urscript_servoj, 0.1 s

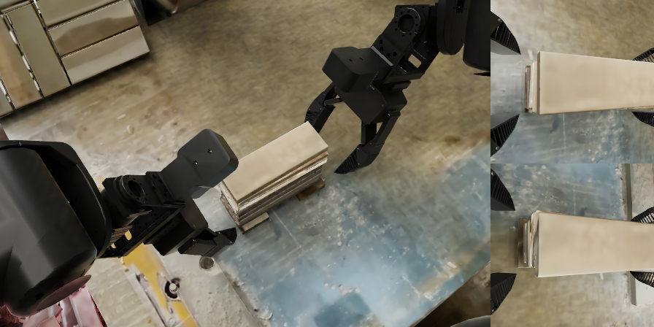R joints 63 -111 -50 -112 -44 16 57, 393 -220 40, -9 52 -85, 99 10 -5, 69. L joints -102 38 -104 -119 80 48 -7, 387 -29 40, 10 -52 -85, -99 -7 -7, 68. Camera 158 46 670, 40 -21 -89, -47 -88 0
servoj([1.0927, -1.9322, -0.8663, -1.9461, -0.7689, 0.2768, 0.9935]) # right
rq_move(70) # right
servoj([-1.7745, 0.6586, -1.8097, -2.0768, 1.3895, 0.8298, -0.1178]) # left
rq_move(71) # left

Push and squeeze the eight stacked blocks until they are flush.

servoj([1.2183, -1.8608, -0.8637, -1.8431, -0.8418, -0.0064, 0.9404]) # right
rq_move(61) # right
servoj([-1.6330, 0.8048, -1.8276, -2.0759, 1.2281, 0.5505, -0.2453]) # left
rq_move(60) # left
